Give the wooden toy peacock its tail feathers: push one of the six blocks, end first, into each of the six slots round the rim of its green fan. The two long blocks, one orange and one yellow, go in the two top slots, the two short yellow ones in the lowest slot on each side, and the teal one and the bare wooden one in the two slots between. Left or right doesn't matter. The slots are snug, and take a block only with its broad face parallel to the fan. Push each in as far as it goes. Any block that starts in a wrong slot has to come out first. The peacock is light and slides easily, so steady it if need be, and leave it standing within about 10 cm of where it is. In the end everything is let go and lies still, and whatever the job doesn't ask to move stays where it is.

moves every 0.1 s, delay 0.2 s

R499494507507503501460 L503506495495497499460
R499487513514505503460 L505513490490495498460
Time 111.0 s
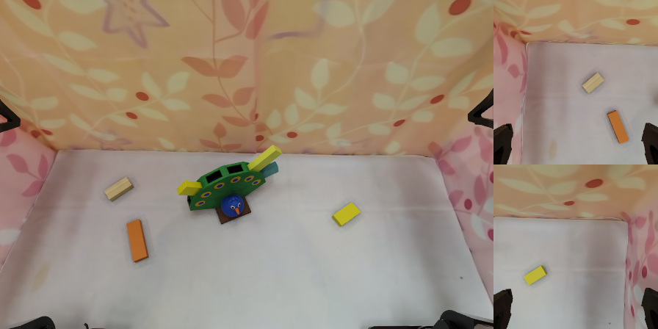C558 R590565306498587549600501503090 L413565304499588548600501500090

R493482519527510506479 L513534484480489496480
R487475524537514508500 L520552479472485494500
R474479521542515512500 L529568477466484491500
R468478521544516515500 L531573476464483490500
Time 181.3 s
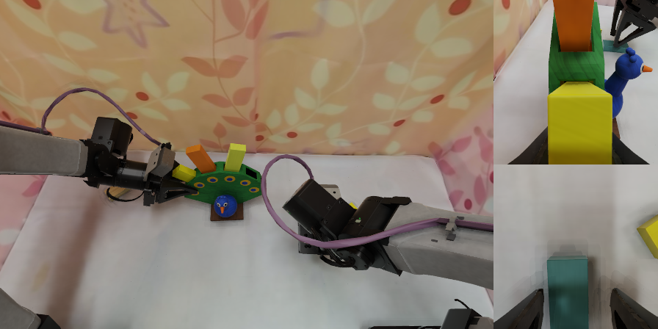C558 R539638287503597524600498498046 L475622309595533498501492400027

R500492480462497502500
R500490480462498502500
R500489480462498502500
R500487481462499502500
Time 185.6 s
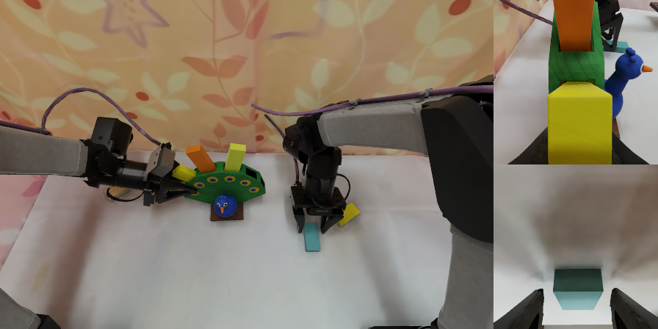C558 R538640289499587450600500499046 L475622309595533498501492400027

hold
hold
hold
R500502499
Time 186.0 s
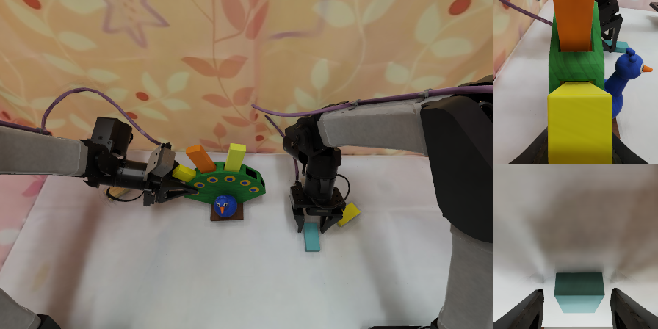C558 R538641289499587450600501499046 L475622309595533498501492400027

R498504498501499500500
R498503498
R499501499
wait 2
R499499500500500500460
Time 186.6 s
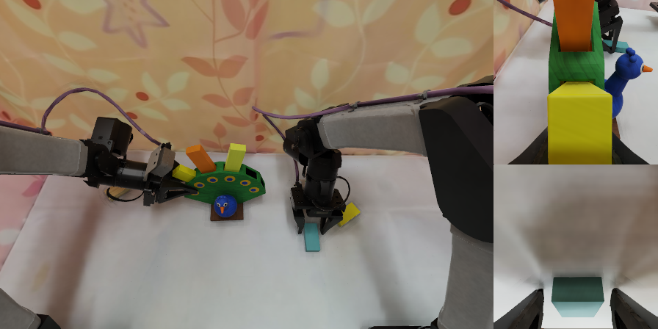C558 R538642289499587451600501499046 L475622309595533498501492400027

R499499500500500500460
R499499500500500500472
R499499500500500500472
R499499500500500500472
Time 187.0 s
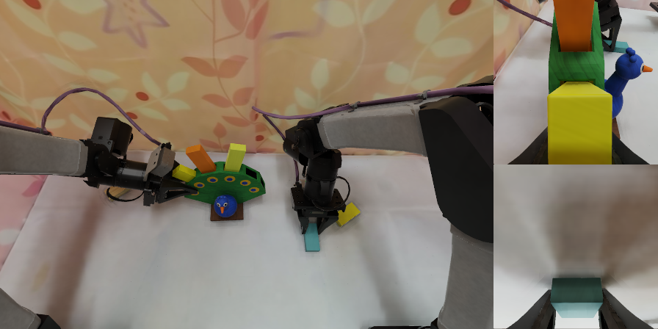C558 R538642289499587451600501499028 L475622309595533498501492400027

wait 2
R499489499
R500478499
R491474520517504511490
R481471544536508523490
R476454561550513530490
R472441573555516533490
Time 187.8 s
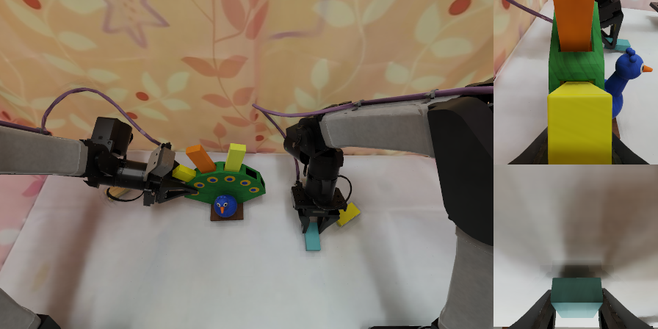C558 R537636292489593465599510498028 L475622309595533498501492400027

R468430576556519530490
R465425572555521526490
R464425564552522520490
R461423558552523517490
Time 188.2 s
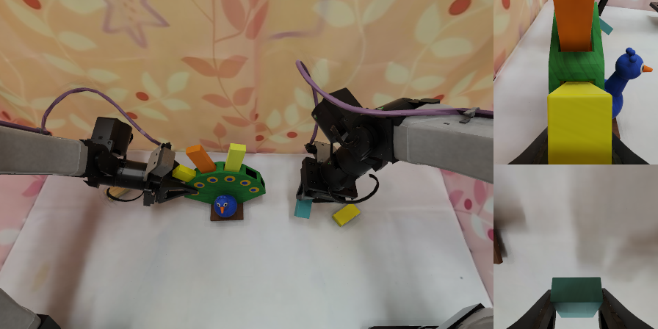C558 R530618307465592519593537494028 L475622309595533498501492400027

R463433546546520513490
R468442537541517512490
R475459525530512509490
R478470516522508508490
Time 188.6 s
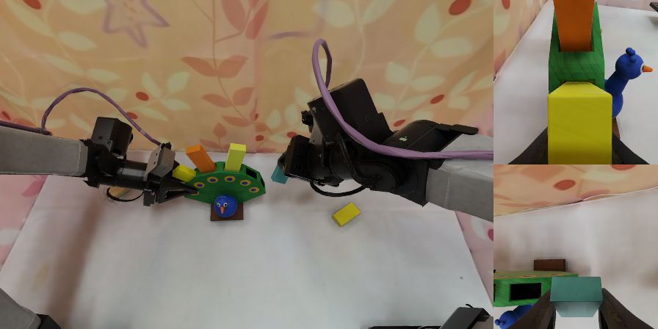C558 R519606315462575554589545500028 L475622309595533498501492400027

R480480510514505507490
R481488506508503506490
R486492506505502506490
R491493507504501505490
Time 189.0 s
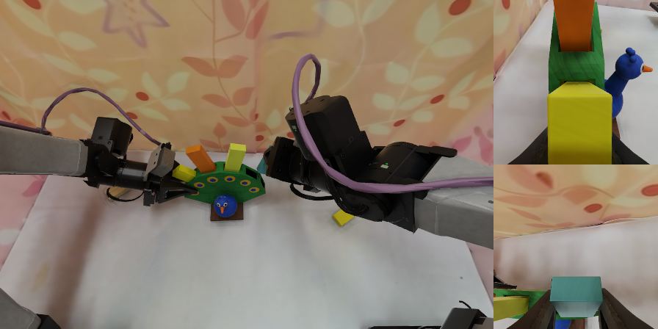C558 R513605314463570560589545502028 L475622309595533498501492400027

R493488509505501505490
R494486509506501506490
R494486509506501506490
R494486509506502506490
